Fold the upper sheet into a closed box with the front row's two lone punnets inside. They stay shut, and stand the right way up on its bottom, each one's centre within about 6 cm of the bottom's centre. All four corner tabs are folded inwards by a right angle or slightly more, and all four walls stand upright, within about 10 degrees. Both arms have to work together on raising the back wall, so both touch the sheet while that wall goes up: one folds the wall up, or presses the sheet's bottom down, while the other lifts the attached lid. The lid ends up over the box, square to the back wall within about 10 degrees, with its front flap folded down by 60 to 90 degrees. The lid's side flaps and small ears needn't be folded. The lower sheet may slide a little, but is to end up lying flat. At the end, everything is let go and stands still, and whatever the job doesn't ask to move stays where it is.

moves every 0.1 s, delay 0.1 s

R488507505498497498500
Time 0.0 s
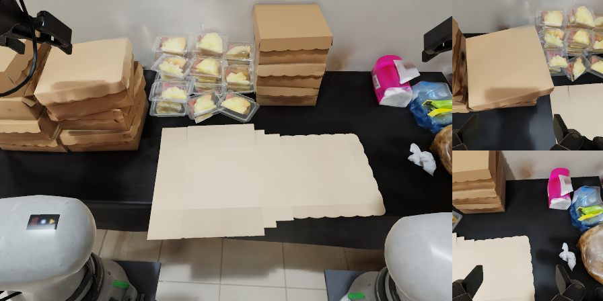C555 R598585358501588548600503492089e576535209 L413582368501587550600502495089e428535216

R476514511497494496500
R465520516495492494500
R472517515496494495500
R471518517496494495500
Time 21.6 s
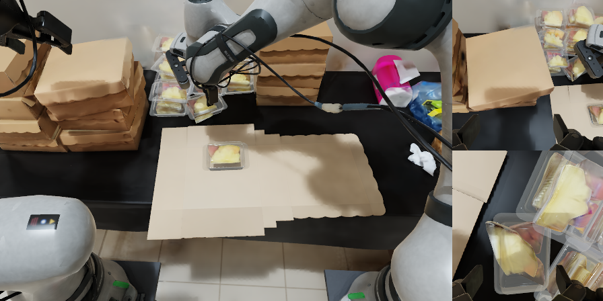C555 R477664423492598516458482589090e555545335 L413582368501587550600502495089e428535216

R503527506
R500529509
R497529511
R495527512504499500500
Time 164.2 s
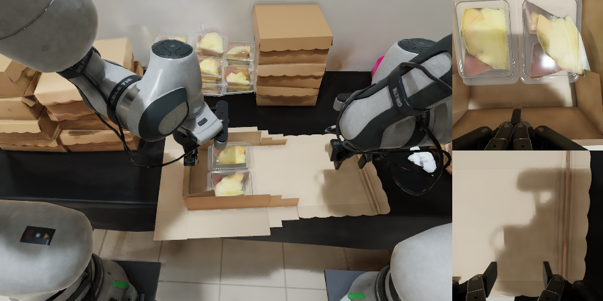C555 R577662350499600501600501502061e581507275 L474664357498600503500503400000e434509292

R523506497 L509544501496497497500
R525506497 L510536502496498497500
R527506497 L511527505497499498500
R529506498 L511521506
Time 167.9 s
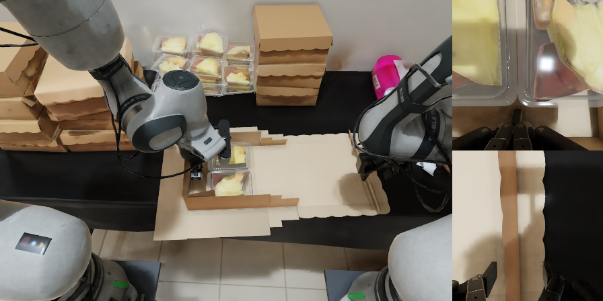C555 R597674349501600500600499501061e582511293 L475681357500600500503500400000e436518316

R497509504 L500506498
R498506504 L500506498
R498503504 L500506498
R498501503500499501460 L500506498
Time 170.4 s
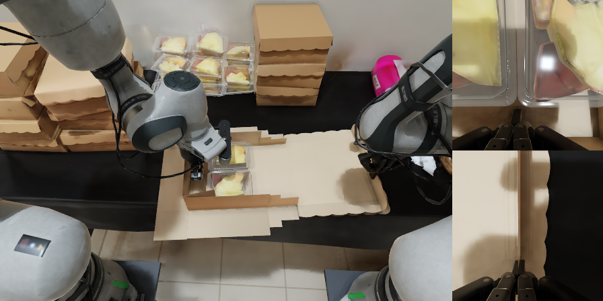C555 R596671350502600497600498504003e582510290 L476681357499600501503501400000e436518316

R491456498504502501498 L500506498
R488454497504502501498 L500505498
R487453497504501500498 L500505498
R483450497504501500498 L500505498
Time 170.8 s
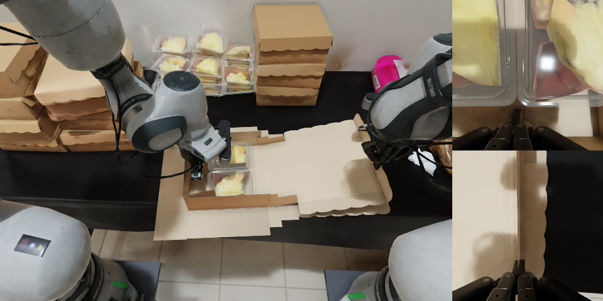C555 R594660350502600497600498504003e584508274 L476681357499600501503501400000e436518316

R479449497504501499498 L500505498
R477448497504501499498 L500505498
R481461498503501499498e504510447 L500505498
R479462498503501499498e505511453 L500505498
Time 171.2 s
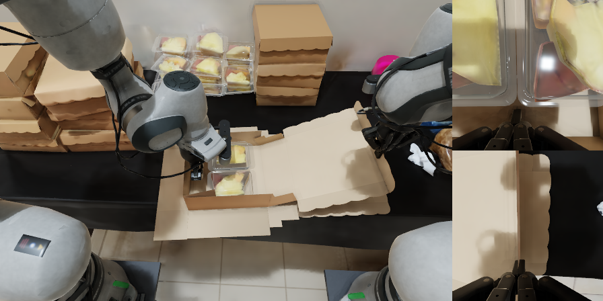C555 R589646350503600498600497503003e585509257 L476681357499600501503501400000e436518316

R476462498 L500505498
R472458498 L499505498
R477466499 L499505498
R473466499 L499505498
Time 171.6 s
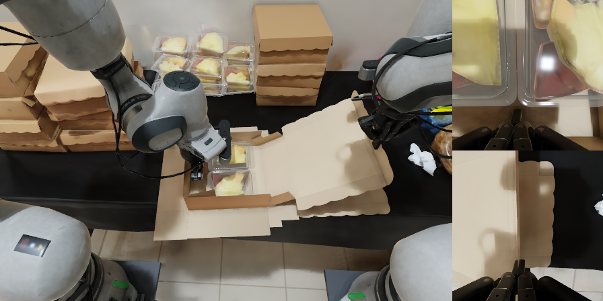C555 R584637350505600499600495503003e587511247 L476681357499600501503501400000e436518316

R470465499502500500498 L499505498
R465461499 L499505498
R470468499 L499505498
R467469500 L499505498
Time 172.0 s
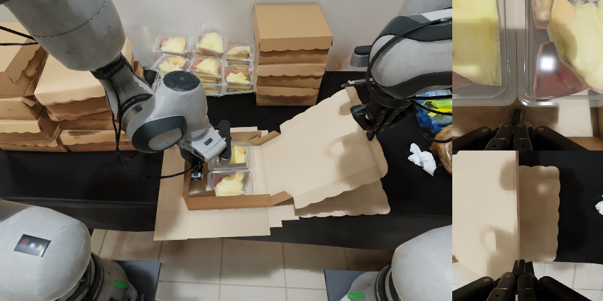C555 R577628349506600499600494503003e588513241 L476681357499600501503501400000e436518316

R464469500501500500498 L499505498
R459467499 L499505498
R466473500 L499505498
R463475500 L499505498
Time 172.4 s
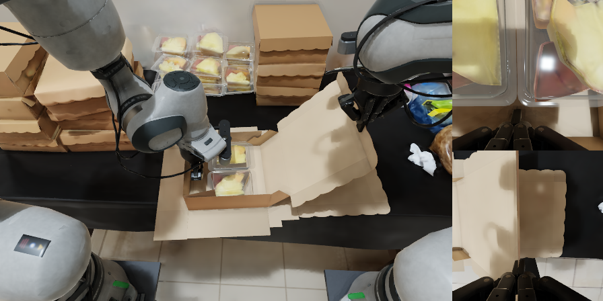C555 R568620349507600499600493503003e589514238 L476681357499600501503501400000e436518316

R460475500 L499505498
R453473500501500500498 L499506498
R461478500 L499506498
R458480500 L499505498
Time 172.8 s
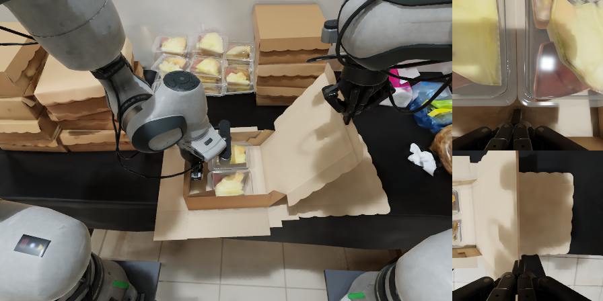C555 R559614349508600500600492503003e589514238 L476681357499600501503501400000e436518316

R456481500 L499505498
R450480500 L499505498
R458484500 L499505498
R456486500499500500498 L499505498
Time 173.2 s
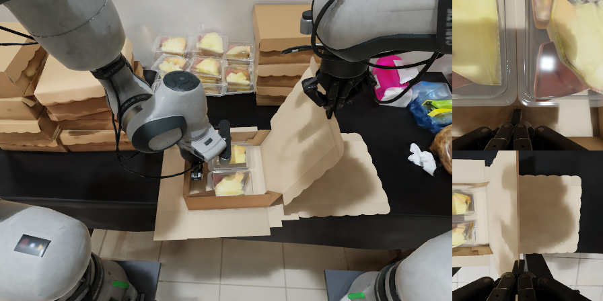C555 R548609348508600501600492503003e589514240 L476681357499600501503501400000e436518316

R453487500 L499505498
R450488500 L499505498
R449490500 L499505498
R452492500499500500498 L499505498
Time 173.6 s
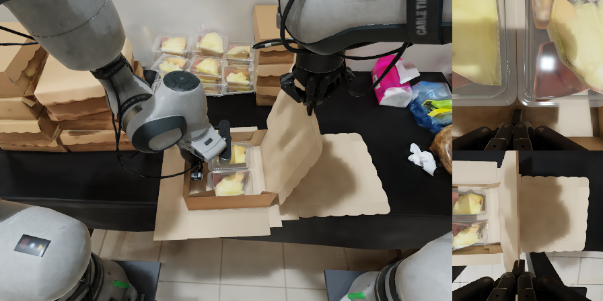C555 R538606348510600501599490503003e587512244 L476681357499600501503501400000e436518316

R457494501 L499505498
R464495501 L499506498
R468497501 L499506498
R471497500 L499506498
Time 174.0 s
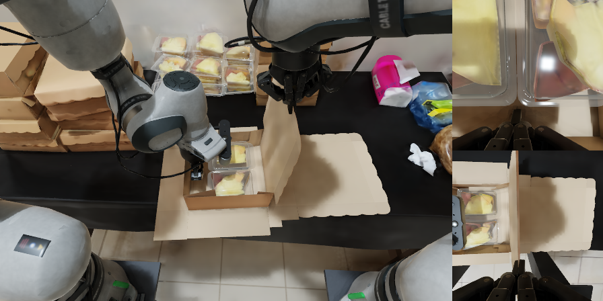C555 R528604348512599501599488503003e584510248 L476681357500600501503501400000e436518316

R473498499 L499506497
R474498499 L499505497e496504508
R476498499 L499505497e495504508
R477499499 L499506497
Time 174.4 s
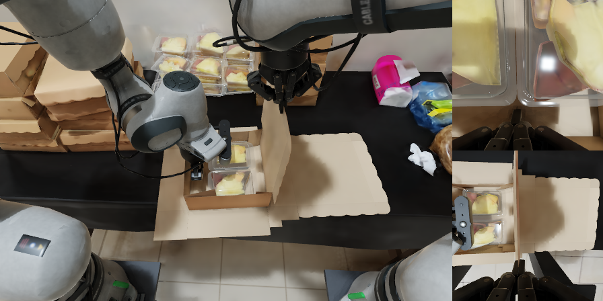C555 R525604348512599501599488503003e583510250 L476681357500600502503502400000e436518316

R478499499 L499506497
R478499500 L499505497
R480499500 L499505497
R483499500 L499506497
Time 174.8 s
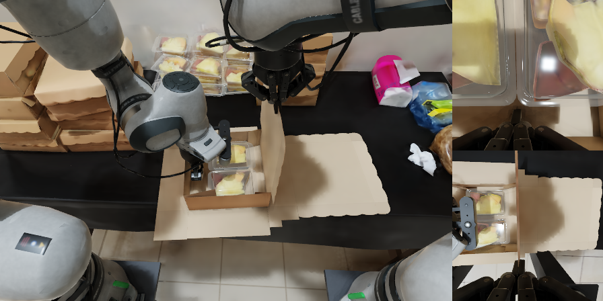C555 R522604348512599501599488503003e582509251 L476681357500600502503502400000e436518316

R485499500 L499506497
R486499499 L499506497
R486499499 L499506497
R486499499 L499506497
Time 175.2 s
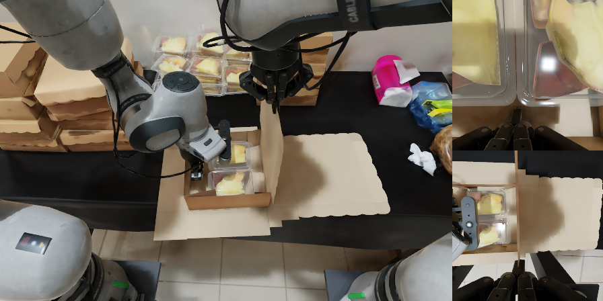C555 R522604348512599500599488503003e582509252 L476681357500600502503502400000e436518316

R487499499 L499505497
R491499500 L499506497
R495499500 L499506497
L499506497
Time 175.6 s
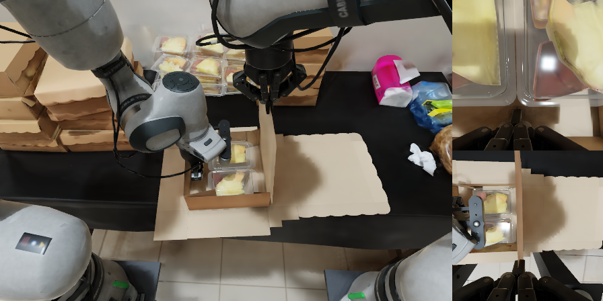C555 R518604348510599500599490503003e581509253 L476681357500600502503502400000e436518316

L499506497
L499506497
R502499500 L499506497
R502499500 L499506497
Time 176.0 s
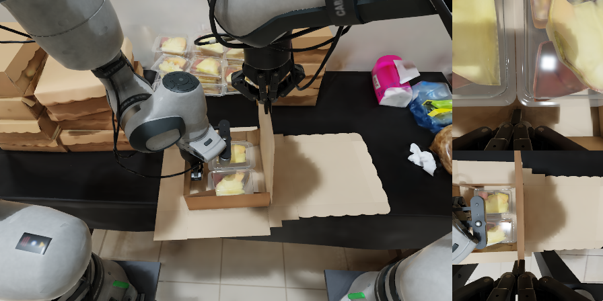C555 R518604348510600499599490502003e580509253 L476681357500600502503502400000e435518316

R502499500 L499506497
R502499500 L499506497
R502499500 L499506497
R502499500 L499506497
R502499500 L499506497
R502499500 L499491497
R502499500 L499476497
L498461497
R502501500 L494448498
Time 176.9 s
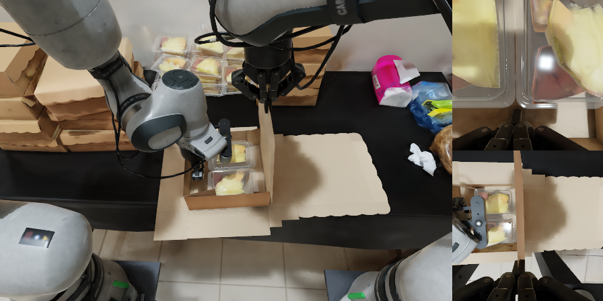C555 R518603348509600500600491502003e580509253 L478679357502600499505498400000e434516313

R502502499 L489440498502503503500
R501503499 L485449497503504504500
R501503499 L482448495503504505500
R501503499 L482448495503504504500
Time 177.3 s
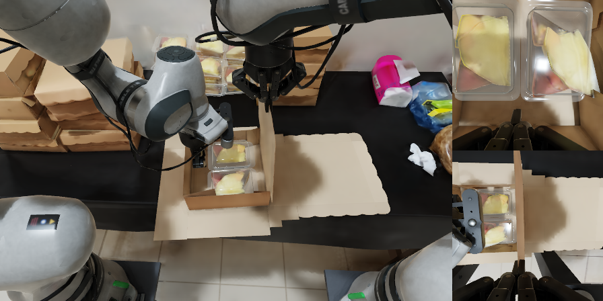C555 R518603348509600500600491502003e581509253 L478667358503600498506498400000e434511300

R501502499 L484444495502503503500
L488452494503503503500
L484452494503503502500
L480452494502503502500
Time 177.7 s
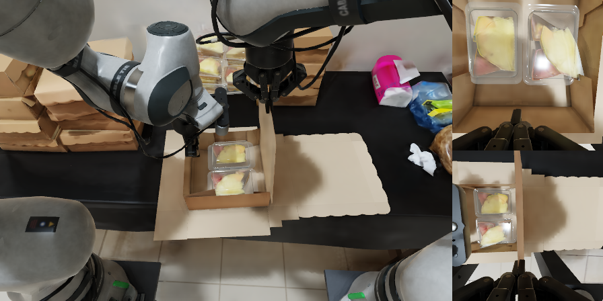C555 R518604348509600500600491502003e581509253 L475655358501600499505499400000e435508282

L475450494501503501500
L480458494501503500500
R499500500501500495498 L477460493501503500500
R498500500501500490498 L474461492501503500500
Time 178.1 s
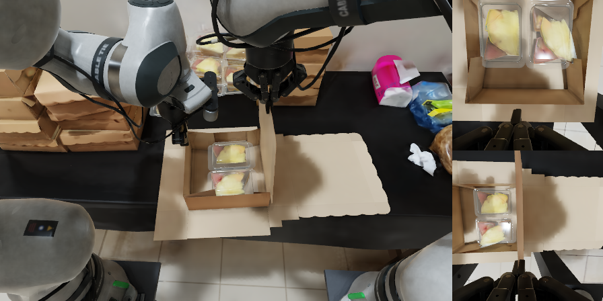C555 R518604348510600500599490503003e580509253 L469644359499600499505499400000e434509269

R497500500501500486498 L469460492501503499500
R497499501500502487498 L475467492501503499500
R497499502499503486498 L474466492501503499500
R498499504499504485498 L472465491501504499500
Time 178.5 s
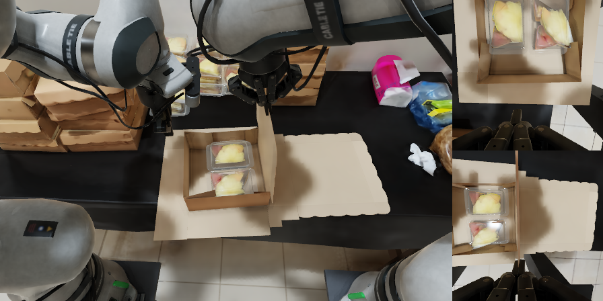C555 R518604347519598503598481506003e578509254 L461635359500600499506499400000e433510259

R497499504499504483498 L468462492501504500500
R496499503499504486498 L472468493501504500500
R495499503499504486498 L471467494501504501500
R496500503499504485498 L469465494501504501500
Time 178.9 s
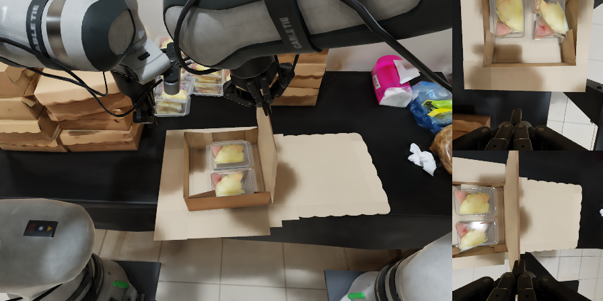C555 R518604347532595504595468506003e575508259 L453626359501600500506499400000e431512251

R496499503499504483498 L465462495501504501500
R496499503499504486498 L472466496501503500500
R495500503499504486498 L472465496500503500500
R496500503500504485498 L471463496500504500500e510511479
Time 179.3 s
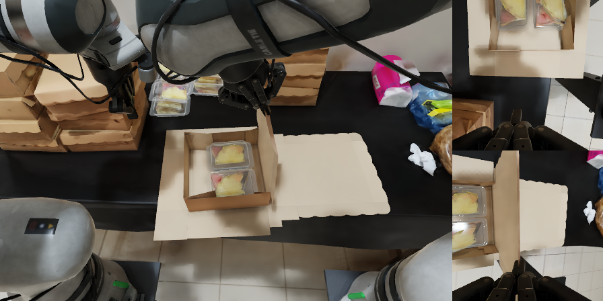C555 R517604347544590504590456506003e570508265 L443618359500600500506500400000e430515245

R496500502500504483498 L467460497500504500500e510510482
R495499502500504486498 L474466497500504500500
R494500502500504486498 L473465496500504501500
R494500502501504485498 L473464496500504501500
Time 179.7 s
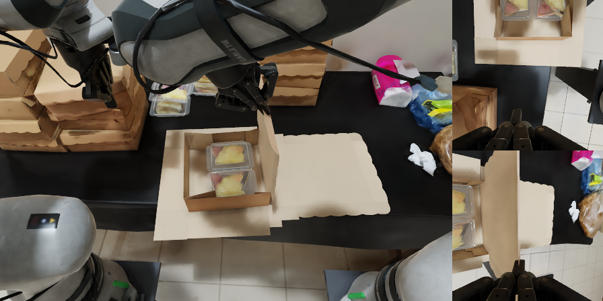C555 R518605347555583504583444505003e566508272 L434610360501600500506500400000e432516242

R494500502501504483498 L469461496500504501500
R493500502501504486498 L475466496500504500500
R492500502501503487498 L477468496500504500500
R492499502502503487498 L479470495499504500500
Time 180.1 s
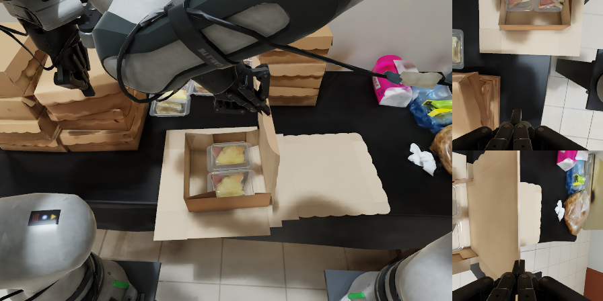C555 R518605347566575504575434505003e562509280 L425601360500600501506501400000e432517240

R493499501502503488498 L481471495499504500500
R493499501502503489498 L483473495499504500500
R493499501502503490498 L486476495499505500500
R494499501502503491498 L489479495499505500500
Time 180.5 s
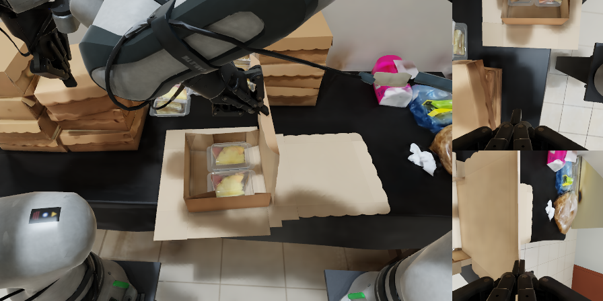C555 R517605347573569504569427504003e558511286 L419595360500600501507501400000e432517240

R494499501502503492498 L492482495499505500500
R494500501503503487498 L496487496499504500500
R493500501503503481498 L499490496499504500500
R492501501503502476498 L501492495499504500500
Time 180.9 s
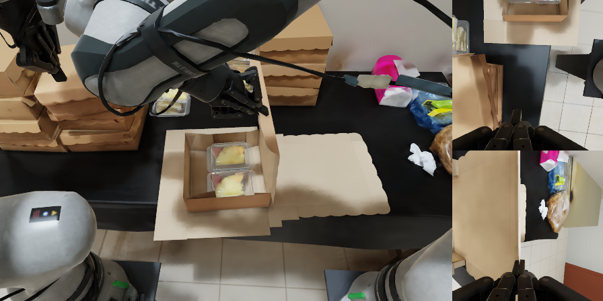C555 R517605347578563504563422504003e555513290 L416592360500600501506501400000e432517241

R490503502503502473498 L501493495499505500500
R489505503504502472498 L501493495499505500500
R489505503504503472498 L501493496499503500500
R490505503504503472498 L502495497
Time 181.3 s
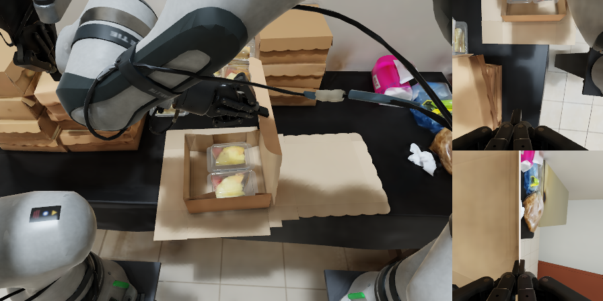C555 R517606347591542505542409504003e545520300 L416591360500600500504500400000e432517241

R490504503504502472498 L502497498
R490502503504502479498 L503499499
R490501502504502487498 L503500499
R491500503504502493498 L502500500
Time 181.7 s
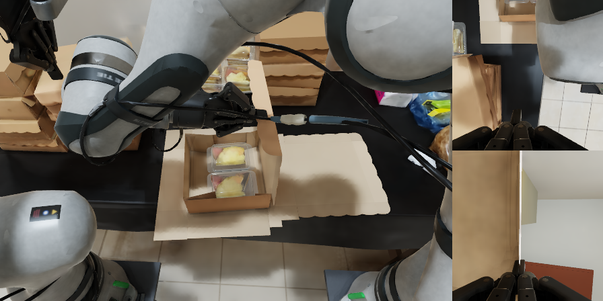C555 R517607347598520505520402503003e535530307 L416590359500600499503499400000e433517241

R492499503504502497498 L502501500
R494499503504501498498 L502501500
R494499503504501498498 L502501500
R496499502504501497498
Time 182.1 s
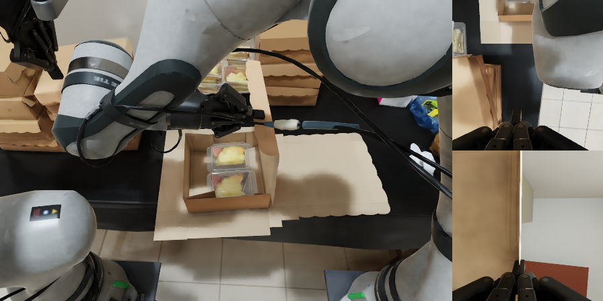C555 R516607347598518504518402503003e533532308 L416590359500600499503500400000e433517240

R497499501504500497498
R498499501503500498498
hold
hold
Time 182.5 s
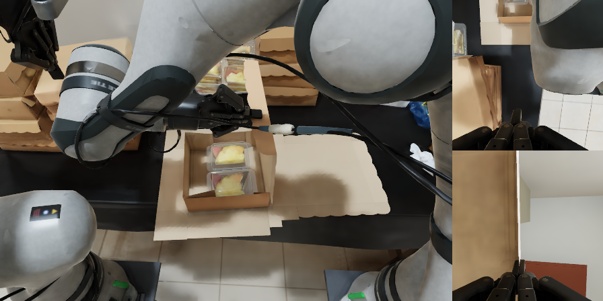C555 R515607347599515504515401500003e531534309 L416590359500600500503500400000e433517240

hold
hold
hold
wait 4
R502499499499500500528 L487492500
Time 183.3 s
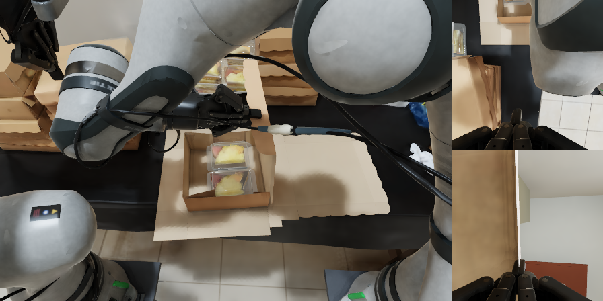C555 R514607348599515504515401499003e531534309 L416590359500600499503499400000e433517240

R502499499499500500528 L475484501
R502499499499500500526 L466478501
R501506500498499507540 L459472500
R502513500497498513538 L455470500
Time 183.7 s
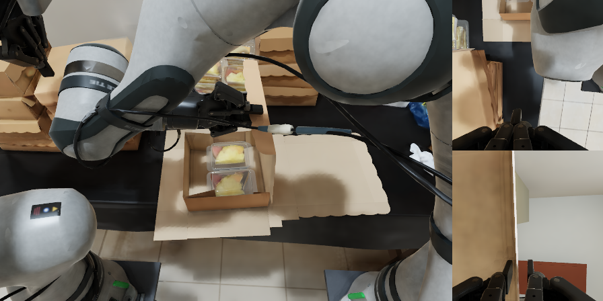C555 R514606348599515504515401498027e532534309 L411587359501600501504501400000e434517240

R502517500496497517529 L457471501
R508515498495498522520 L468480502
R512513496495498526511 L479488504498502501500
R515511495495499529500 L488495504497502501500
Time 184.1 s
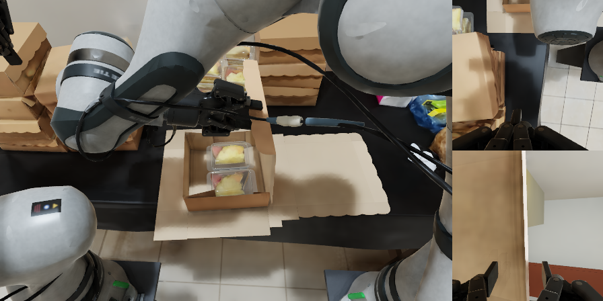C555 R514610349595530506530405499060e536529306 L402580358501600503504503400000e434517241

R516510494495499530500 L491498504497502502500
R514512493496498530500 L491498503497501502500
R511514492496498530500 L491498503497501502500
R496516491497498523500 L493498503
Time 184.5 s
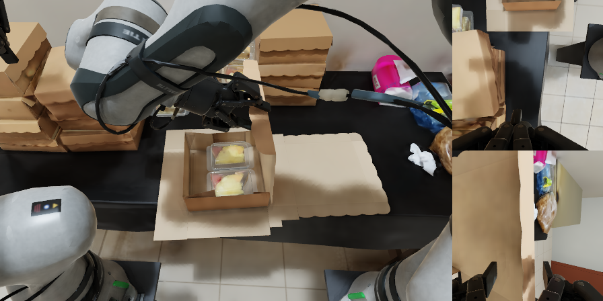C555 R516612350583556504556417501061e548518298 L400579358500600502503502400000e434516242

R483516490497498517500 L496499503
R467517490497497514500 L499499502
R456519491496498513500
R457517492496499512500
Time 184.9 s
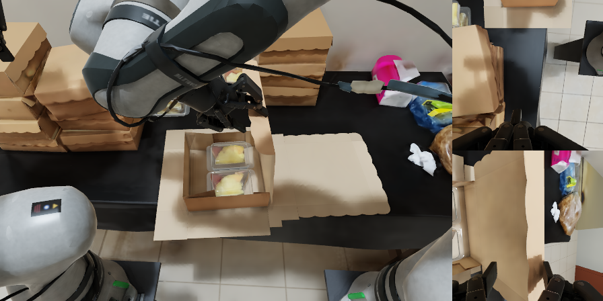C555 R512614349572569506569428502061e554514292 L398579359500600500503500400000e433515244

R452522492496500513500
R448526492495500513500
R446529492495501513500
R446535492496502513500
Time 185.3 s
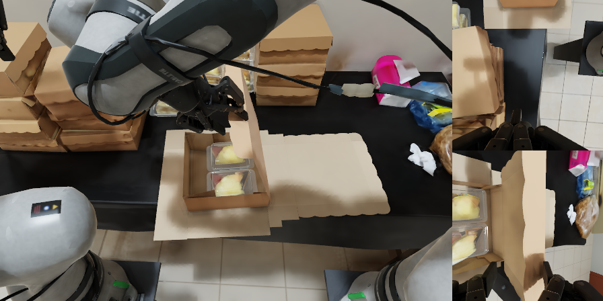C555 R501616348564577507577436504061e553515292 L399579359500600500502500400000e432515244

R447540493496502514500
R449542493495502513500
R453545493495502513500
R455546493495503514500
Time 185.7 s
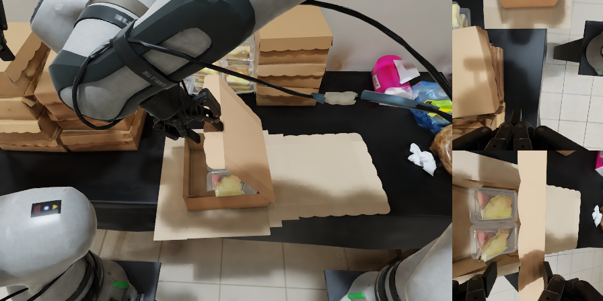C555 R487623347554584507584446506061e549517296 L399579359500600500502500400000e432515244

R458543493496503513500
R462544493496502514500
R464546493497502514500 L500502499
R469545493497502513500 L500502499
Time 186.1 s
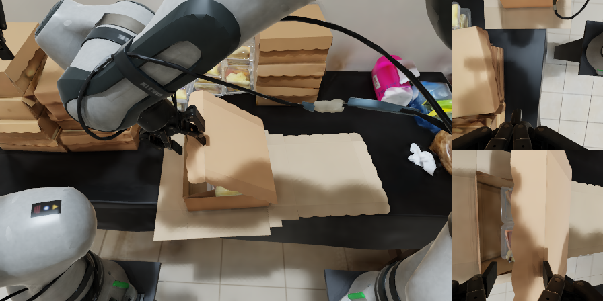C555 R476634347543590505590457506061e547520301 L399578359500600500502500400000e432515244

R474548493497502513500 L500502499
R478550494497502514500 L500502500
R484542494497502512500
R489541495497502511500
